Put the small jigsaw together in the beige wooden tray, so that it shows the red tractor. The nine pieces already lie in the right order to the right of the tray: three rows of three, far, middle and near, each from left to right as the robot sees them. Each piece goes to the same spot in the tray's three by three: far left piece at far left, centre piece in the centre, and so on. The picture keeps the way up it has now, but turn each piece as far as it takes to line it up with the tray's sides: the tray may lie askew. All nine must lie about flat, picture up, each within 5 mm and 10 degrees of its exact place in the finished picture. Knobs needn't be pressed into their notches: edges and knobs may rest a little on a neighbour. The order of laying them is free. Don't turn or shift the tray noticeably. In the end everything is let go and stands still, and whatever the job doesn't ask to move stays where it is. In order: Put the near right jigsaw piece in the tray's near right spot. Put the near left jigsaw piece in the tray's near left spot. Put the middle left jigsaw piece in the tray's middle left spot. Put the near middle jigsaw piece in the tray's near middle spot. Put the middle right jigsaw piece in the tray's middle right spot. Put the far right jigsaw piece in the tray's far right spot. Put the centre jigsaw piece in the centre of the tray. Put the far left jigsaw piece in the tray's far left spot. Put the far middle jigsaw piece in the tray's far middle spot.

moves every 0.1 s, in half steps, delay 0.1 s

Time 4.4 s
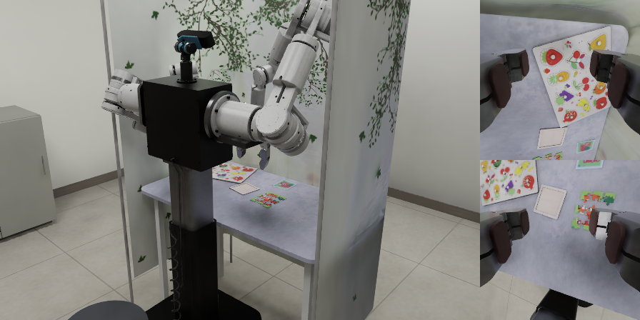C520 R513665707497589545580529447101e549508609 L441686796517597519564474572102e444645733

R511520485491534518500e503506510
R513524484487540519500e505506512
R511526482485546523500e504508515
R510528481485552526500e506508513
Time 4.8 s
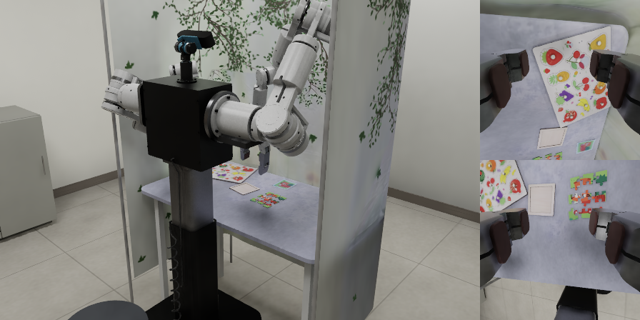C520 R515669704496592539558534426101e550509612 L441686796517597519564474572102e444645733

R510528481484560527500e506510516
R509528482482564528500e507512518
R504526486482568531500e508512519
R504526489482572531500e508514519
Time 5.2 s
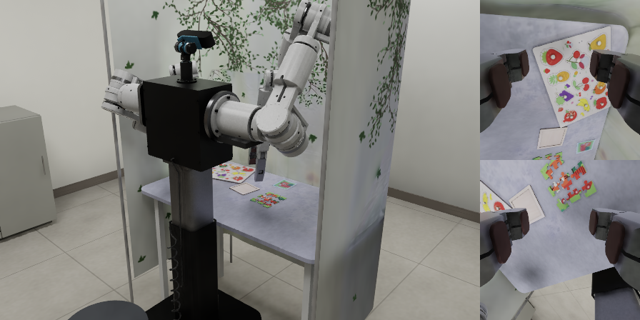C520 R516675700492595529510530405101e551511615 L441686796517597519564474572102e444645733

R503524495482576531500e508514522
R501522502480578532500e508516522
R503518510480580532500e509516523
R504514517482580534500e508516522
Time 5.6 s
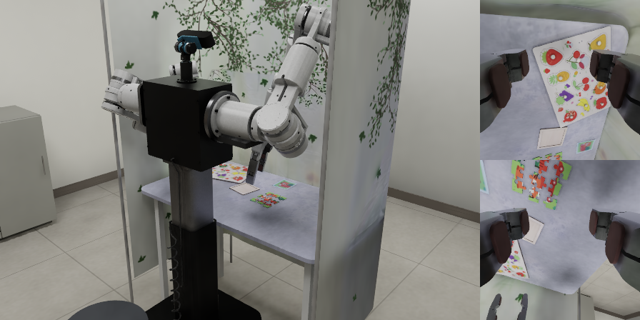C520 R516680699483596522450510414101e553514620 L441686796517597519564474572102e444645733

R506510526482580534500e508518522
R513508537482582534500e509518523
R518506545483582533500e509520523
R524504550485580531500e508518522
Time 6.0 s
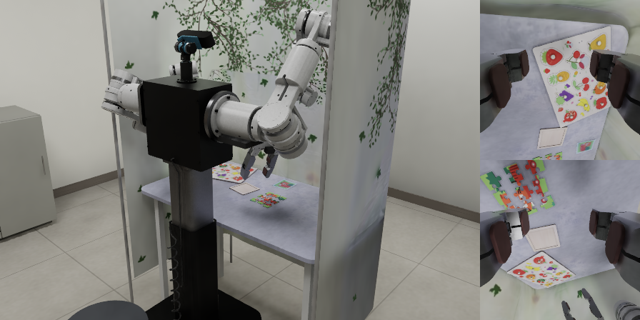C520 R517681706471593523410481461101e555518625 L441686796517597519564474572102e444645733

R531498558486578533500e510518521
R540498563486576533500e510520521
R547496565489572530500e507518520
R553494565491568529500e507516518
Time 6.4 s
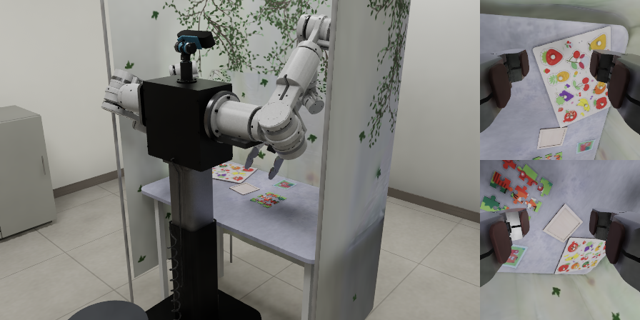C520 R523681718464588532412457519101e556522629 L441686796517597519564474572102e444645733

R560494565492566528500e507518518
R564492563494562526500e506516516
R566492557495556525500e506516513
R568492552497550521500e506514513
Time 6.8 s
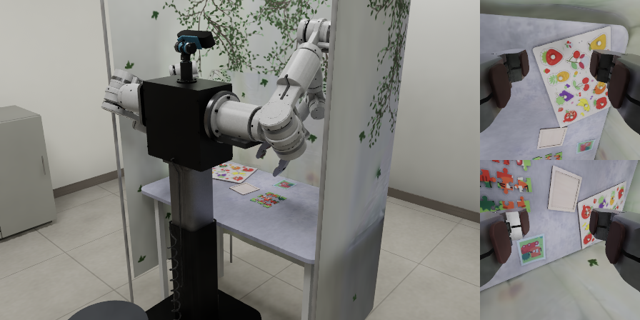C520 R534679732463582544443443559101e557525633 L441686796517597519564474572102e444645733

R564490548498544520500e505512512
R561490540500538516500e505510509
R555492534500532513500e504508507
R545494525499526511500e502508506
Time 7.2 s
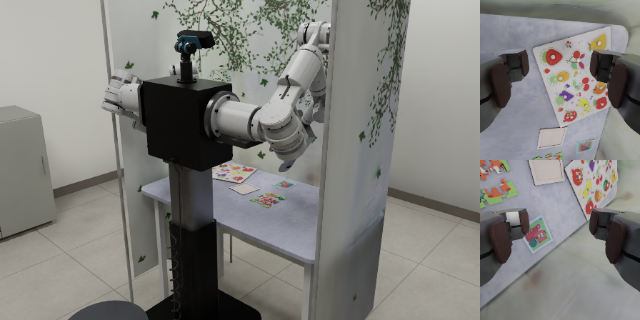C520 R546676742467578554473438573101e558528635 L441686796517597519564474572102e444645733

R535496517501518507500e503506503
R523498509503510503500e503504503
R515502503e501502502
R508502501
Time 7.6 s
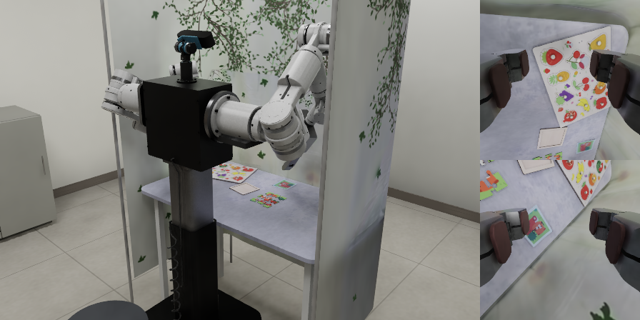C520 R551675745469576558485436576101e559529636 L441686796517597519564474572102e444645733

R508500501
R508500501
R508500501
R508500501
R506500500
hold
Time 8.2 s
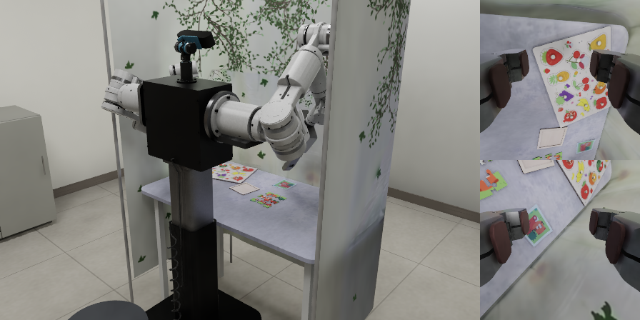C520 R552676745469576558485436576101e559529636 L441686796517597519564474572102e444645733

hold
R493504498500500503500e501504504
R472516492498500510500e506514510
R442530484495500522500e517528520
R414540476495500531500e525544529
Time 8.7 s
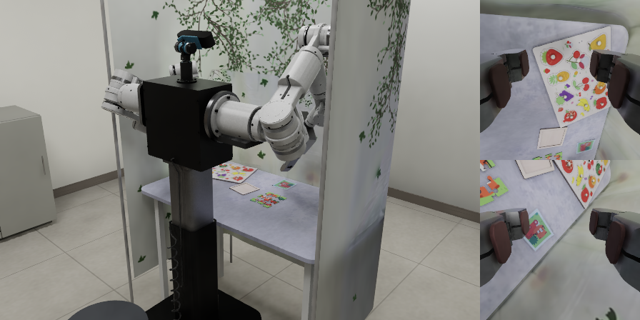C520 R548677744465574557488436576101e560531638 L441686796517597519564474572102e444645733

R396546470494502539500e530556535
R382542466495504549500e534572540
R375534464496508554500e536586543
R379524466495512556500e535596541
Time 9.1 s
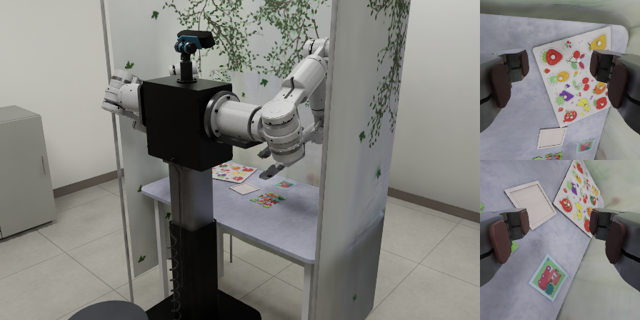C520 R524685738444561556511439578101e566545645 L441686796517597519564474572102e444645733

R391514467495516559500e534610540
R409502473496520561500e533622535
R431500474496526561500e527634529
R461502478498532559500e519640523
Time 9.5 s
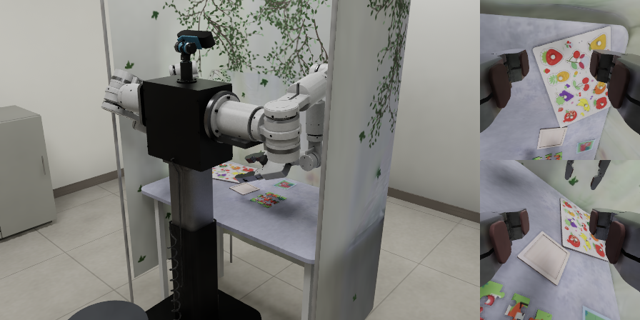C520 R504685733431537562542450576101e572564652 L441686796517597519564474572102e444645733

R488508476497536555500e513646515
R512518471496538548500e504642505
R534530463494540542500e496640495
R551538455494544536500e490638488
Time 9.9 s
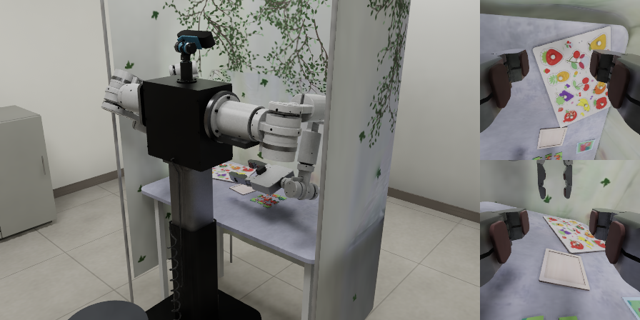C520 R503685729443508582579479557101e575597655 L441686796517597519564474572102e444645733

R560546444493544529500e485634479
R561550433492540525500e480620473
R563550426491538518500e474612469
R561552420490536513500e472600466
